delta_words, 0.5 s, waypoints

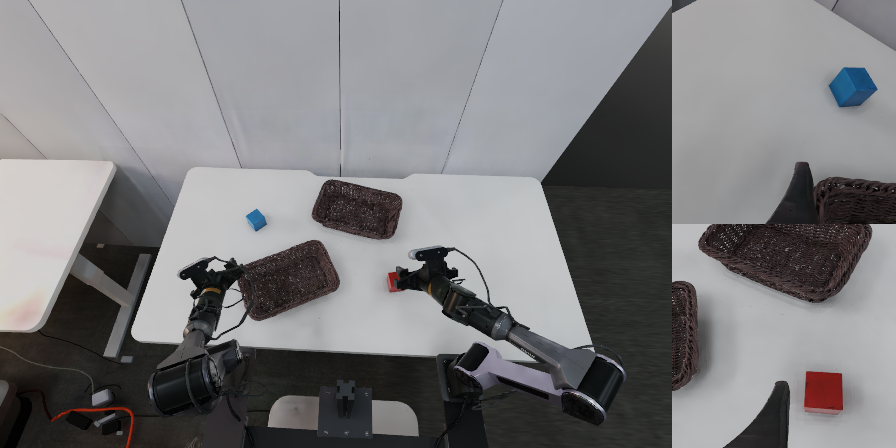R 197 879 414, -24 68 69, 97 10 24, 79. L -339 933 444, -11 54 84, 88 -34 34, 63. Camera 1105, -1 85 53, 100 1 0

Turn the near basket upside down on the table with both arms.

R left 71 down 29 away 42 tipnear 3 ccw 3 tipleft 3 close 13 L right 3 down 45 near 10 tipnear 5 cw 6 tipright 19 close 4
